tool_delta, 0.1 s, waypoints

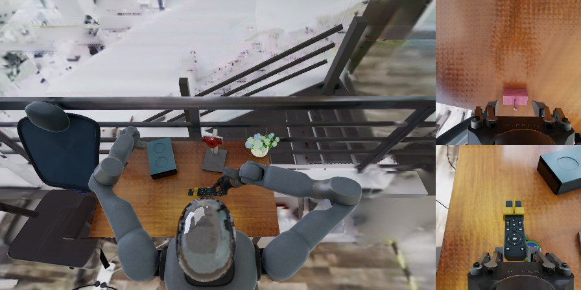R -40 1130 458, -57 82 5, 8 0 100, 37. L -602 1229 652, -48 87 -15, 30 0 -95, 58. Camera 1268, -1 84 55, 100 1 0

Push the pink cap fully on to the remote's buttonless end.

R500500500498500500463 L503501509500501500501
